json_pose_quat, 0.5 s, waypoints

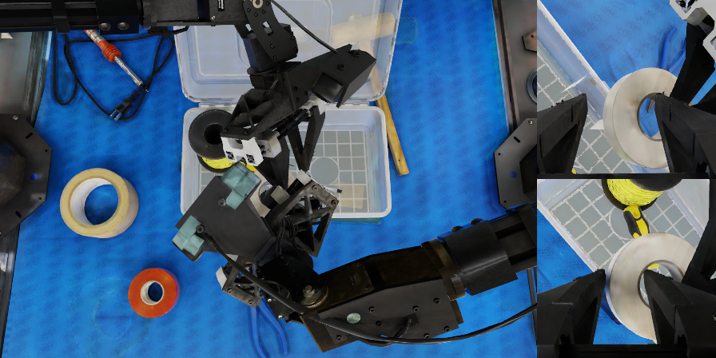R -73 21 172, 51 27 -81, 74 -62 26, 25. L -23 -21 180, -69 -26 -67, -67 58 46, 41. Camera -138 10 678, 20 0 -98, 1 -100 0
{"right": {"position": [-0.073, 0.021, 0.172], "rotation": [0.005, -0.847, -0.435, -0.305], "gripper": 0.025}, "left": {"position": [-0.023, -0.021, 0.180], "rotation": [0.399, 0.455, -0.794, -0.062], "gripper": 0.041}}

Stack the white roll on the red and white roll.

{"right": {"rotation": [0.004, -0.847, -0.435, -0.305], "gripper": 0.000}, "left": {"position": [-0.026, -0.016, 0.164], "rotation": [0.398, 0.454, -0.794, -0.066], "gripper": 0.042}}
